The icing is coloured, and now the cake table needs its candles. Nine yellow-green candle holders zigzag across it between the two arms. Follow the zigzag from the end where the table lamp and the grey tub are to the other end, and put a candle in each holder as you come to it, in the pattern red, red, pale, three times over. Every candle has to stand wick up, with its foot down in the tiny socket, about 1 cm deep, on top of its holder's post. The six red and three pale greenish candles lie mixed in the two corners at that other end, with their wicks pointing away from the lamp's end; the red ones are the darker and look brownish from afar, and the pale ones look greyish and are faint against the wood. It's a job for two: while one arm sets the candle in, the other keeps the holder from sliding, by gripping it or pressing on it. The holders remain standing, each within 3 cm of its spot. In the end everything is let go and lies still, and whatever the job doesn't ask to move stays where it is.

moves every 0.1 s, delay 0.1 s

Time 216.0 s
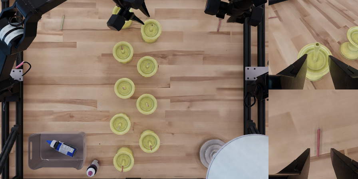C590 R583704315501600490596496474025 L510680307567559455446498416027

R501508500 L505504497
R500506500 L504503497
R500505500 L504503498
R500505500 L504503498
R501506500 L503503498
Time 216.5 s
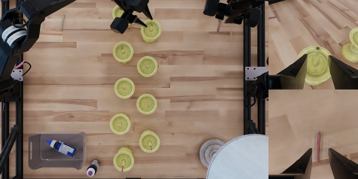C590 R584708315501599489596496474021 L513682306567559455446498416027

R500505500 L504502498
R500504499 L503503498
R500504500 L503502498500500500495
R500504500 L502503498500500500495
R500505500 L503503498
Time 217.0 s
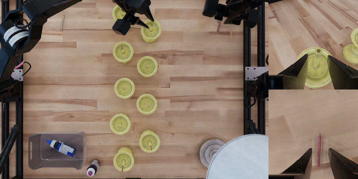C590 R584710315501599489596496474021 L514683305567559455446498416024

R500504499 L502503498
R500504500500500500495 L503502498
R500504499500500500495 L503502498
R500504499 L503502498
R501503499 L502502499
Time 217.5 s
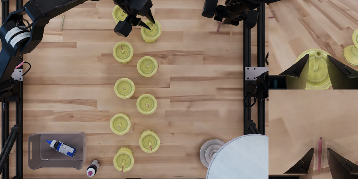C590 R584712315501599490596496474017 L515684304567559455446498416022

R500503500 L501502499
R500503500500500500495 L501502499500500500494
R500503499500500500495 L501502500500500501494
R501502499499500500485 L501499500500500500487
R500503499499500500487 L501499500500500500490
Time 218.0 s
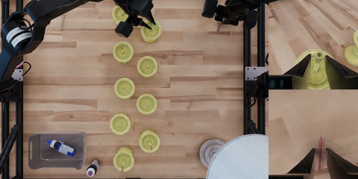C590 R584712315501600490596496474009 L516685304567559455446498416014

R499500498500500500495
R499499498
hold
hold
hold
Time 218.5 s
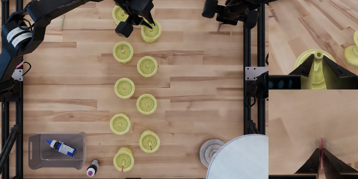C590 R584712315501600490596496474003 L516685304567559455446497416009

R499494499500499501497
R499488499
R499491501
R496491501503497502497
R493489501505495503497
R492486500505495503497
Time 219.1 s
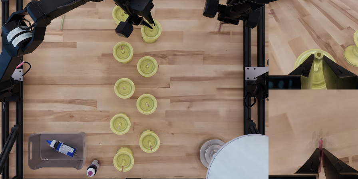C590 R583708314500600492597499476003 L516685304567559455446497416009

R495491499503497502497
R493493499505495504497
R489492498507492505497
R487490499509491506497
R492494499505494504497
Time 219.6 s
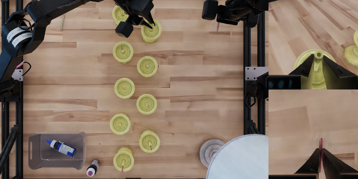C590 R579703314493600501599507486003 L516685304567559455446497416009

R492495499505494504497
R489493499507493505497
R487491499509491506497
R492494499506494504497
R492495499505494504497
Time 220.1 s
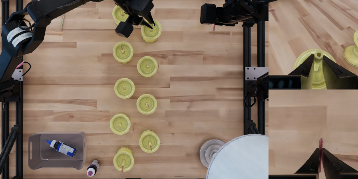C590 R574700313484598511599516500003 L516685304567559455446497416009

R489493499507493505497
R487491498509491506497
R492494499506494504497
R492494499505494504497
R489492499507493505497
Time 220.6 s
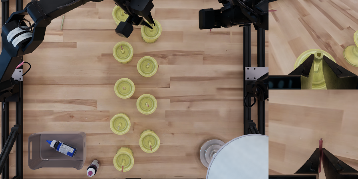C590 R569698313475595519597522513003 L516685304567559455446497416009

R486491498509491506497
R492494499505494504497
R492494499505494504497
R490492499507493505497
R487491498509491506497
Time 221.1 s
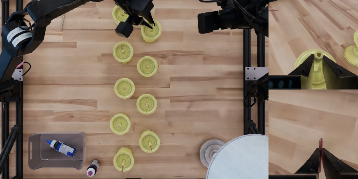C590 R564694312465590525592528526003 L516685304567559455446497416009

R492494499506494504497
R491494498505495504497
R489493497507493505497
R487491498509491506497
R492494499506494504497
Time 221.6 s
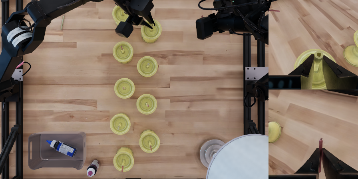C590 R559691311454584530585532541003 L516685304567559455446497416009

R492494499505494504497
R489493498507492505497
R487490498509491506497
R492494498505494504497
R492494499505495503497
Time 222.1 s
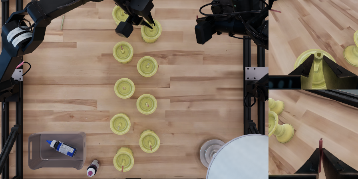C590 R554688310444576533577533555003 L516685304567559455446497416009

R489493498507493505497
R487490497509491506497
R492493498505494504497
R492493499505494504497
R489492498507493505497
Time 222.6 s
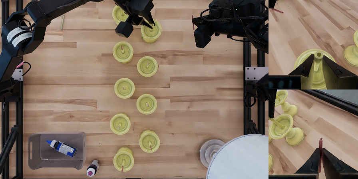C590 R549685309435568533568532566003 L516685304567559455446497416009

R487491498509491506497
R492494498506494504497
R492494499506494504497
R490493498507493505497
R487491498508491506497
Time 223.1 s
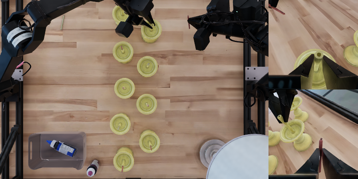C590 R544682309426559532557529577003 L516685304567559455446497416009

R492494498505494504497
R492494498505495504497
R490493498507493505497
R487490497509491506497
R492494498506494503497
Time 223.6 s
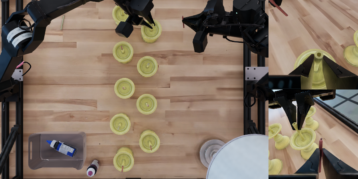C590 R539678308417548528544524586003 L516685304567559455446497416009

R492494499506495504497
R489492498507492505497
R488491497508491506497
R492494498506494504497
R492495498506495504497
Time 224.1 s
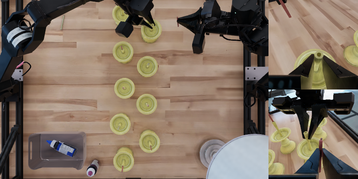C590 R534675307410538523531517594003 L516685304567559455446497416009

R489492498507493505497
R488491497508491506497
R487490497509490506497
R487490497510490507497
R488490497509491506497
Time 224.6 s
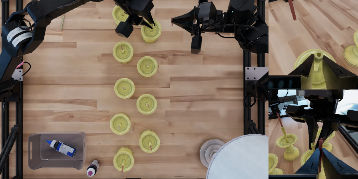C590 R528671305405528514517507598003 L516685304567559455446497416009

R488490497509490507497
R488491497510489507497
R491493498509491506497
R493495499507494505497
R493496499505495504497
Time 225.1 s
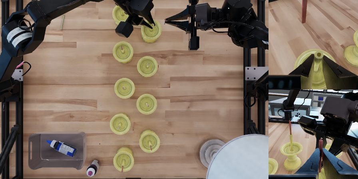C590 R522668304401516501500493600003 L516685304567559455446497416009

R493495499505495504497
R493495499505495503497
R494497500504496502497
R495500500502498502497
R495500499502499502497
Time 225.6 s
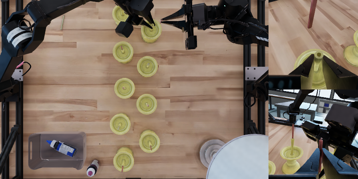C590 R519666303401511495493486599003 L516685304567559455446497416009

R495500499
R496501501
R496500501
R496501500
R496502500
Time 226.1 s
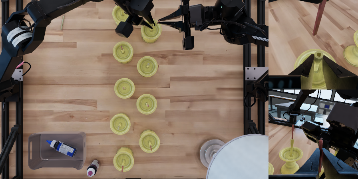C590 R517667303401510494493485599003 L516685304567559455446497416009

R496501500
R496501501
R496501500
R497501500
R497500500
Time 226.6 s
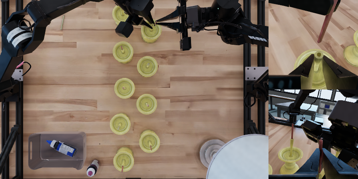C590 R515668303401510494493485599003 L516685304567559455446497416009

R497500501
R498500501
hold
hold
hold
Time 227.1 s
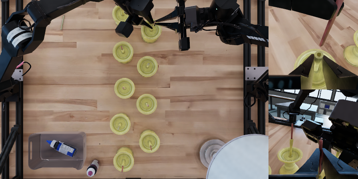C590 R515668303401510494493485599003 L516685304567559455446497416009

R499500502
R499502503
R498503503
R498504503
R499503503
R499504502
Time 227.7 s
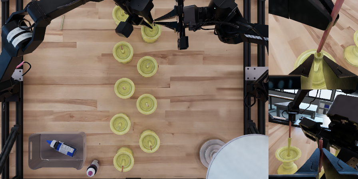C590 R514670304401510494493485599003 L516685304567559455446497416009

R500503500
R500502499
R501502499
R501503499
R501503499
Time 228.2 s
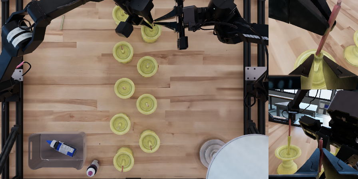C590 R514671304401510494493485599003 L516685304567559455446497416009

R501502499
R501503499
R501503499
R501503499
R500502498
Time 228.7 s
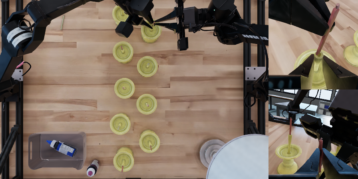C590 R514672304401509494493484598003 L516685304567559455446497416009

R500503498
R500503497
R500504498498499499497
R500503499496499499497
R499504501493499499497
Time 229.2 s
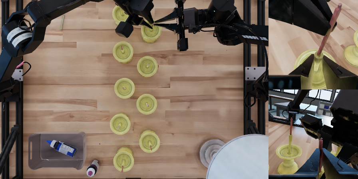C590 R514672303401509494493484599003 L516685304567559455446497416009

R499505503491500499497
R499504502493500499497
R499503502494500499497
R499503503494500499497
R500503502495499499497
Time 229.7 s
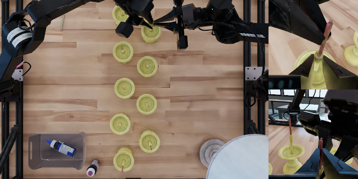C590 R514674304401510493492497600003 L516685303567559455445497416009

R500502502497500500497
R499503501498500500497
R499502501
hold
hold
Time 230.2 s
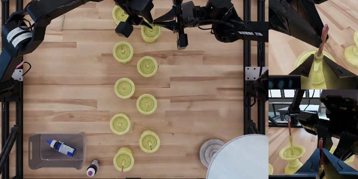C590 R514675305401509492492501600003 L516685304567559455446497416009

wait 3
R500501499499500500515
R500501500500500500515
R500500500500500500512 L500500499500500500516
R500498500 L500500500500500500516
R504497501500499500507 L499500500500500500512
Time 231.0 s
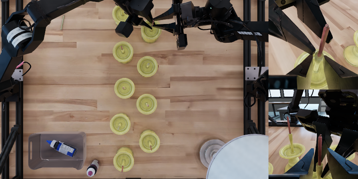C590 R514676305401510492492502600016 L516685304567559455446497416018

R508496502500499500507
R511498505501497499507 L496496502
R511500508501495498500 L492493505
R511500509501494498500 L490491506
R507500506501496499500 L493494504
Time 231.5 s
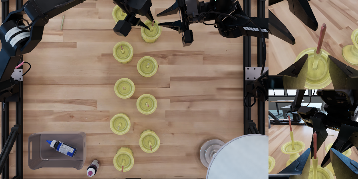C590 R518675307402512488488502599025 L514683305567559455446497416025

R504500505501496499500 L493494503499498501505
R502501506501495499500 L491492503499497501505
R502502507501495498500 L489490503500498501500
R503502508501495498500 L488491505500498502500
R503502507500495498500 L489491504499498502500
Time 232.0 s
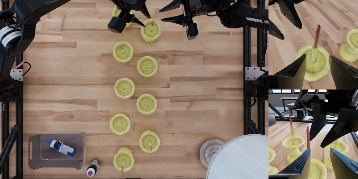C590 R520676311403515480480501598025 L510679306567560456448496414029

R503501507501495499500 L489491504499498502500
R502501506501496499500 L492492503
R500501504501496499500 L491492502499497501500
R498501505500497499500 L490491502500496502500
R497501505500497499500 L488490502500496502500
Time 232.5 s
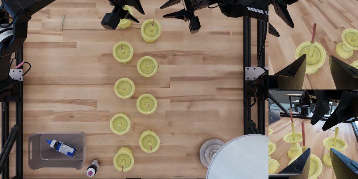C590 R521677314405517473473501596025 L505674308567561458452494413029

R497501505501497499500 L488491503499497502500
R497502505501496499500 L488492503499497502500
R497501505501496499500 L488490503499496502500
R497500504 L490492502499497502500
R495500504500498499500 L489496502499496503500
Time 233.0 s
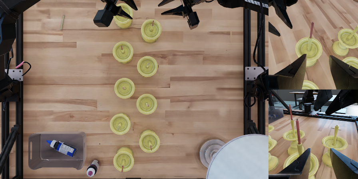C590 R520678316407520468467501595025 L500669309568563462458491410029

R493501504 L487498501499495503500
R491501504500498499500 L485499502498494504500
R491501504 L485499502498494504500
R491500504501498500500 L485499502498495504500
R494501502 L490499501499497502500
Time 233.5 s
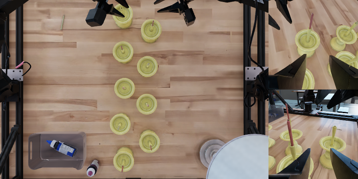C590 R516678318409521465465501594025 L493668310567566466466487407029

R495500502 L490503501499496502500
R494500502500499500500 L488506502499495503500
R492500503 L486508502498494504500
R493500503500498499500 L486507502498494504500
R493501503 L487507502499494504500
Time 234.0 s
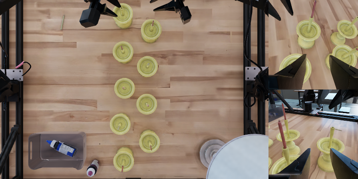C590 R513679319409521464463501593025 L487670311566569470474483405029

R493501503 L488506502499495503500
R493501503501499500500 L487506501499495503500
R494500503 L487507501498494504500
R494500503500498499500 L486508501498494504500
R493501502 L486508502498494504500
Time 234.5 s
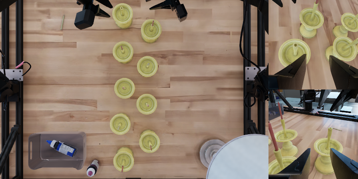C590 R510679321410522462461501592025 L481673312565572475485479403029

R493500503500498500500 L486508502498494504500
R494500502 L489507501499495503500
R494499502501499500500 L489507501499494503500
R494500502501499499500 L488507502499494504500
R494500502501498500500 L487508502498493504500
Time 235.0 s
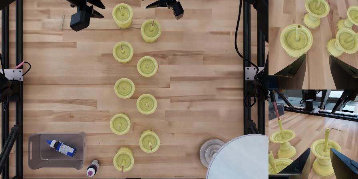C590 R507680322412523459459502591025 L474676313563575479495477403029

R494501502 L487508501498494504500
R494501502500498499500 L486508502498494504500
R496500502 L491505501499496503500
R496499502 L491506501499495503500
R495500502501499500500 L489507501498494504500
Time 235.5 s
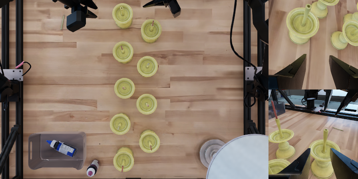C590 R504680322413525457456502590025 L469679314560579483506474404029

R494500502 L486508502498493504500
R495500502500498500500 L486508502498493505500
R495501501 L488507501498493504500
R495500502500498499500 L488507501498493504500
R495500502 L487507501498493505500
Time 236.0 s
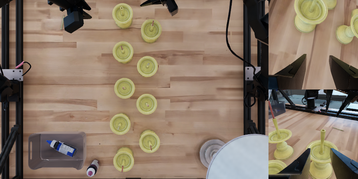C590 R502681323414525455454502589025 L462683314556582487519472406029

R495500502501498499500 L486508502498492505500
R496501502 L486508501498492505500
R497499501500498500500 L490506501499494503500
R497500501 L491505501499494504500
R496500501500498499500 L488507501498493505500
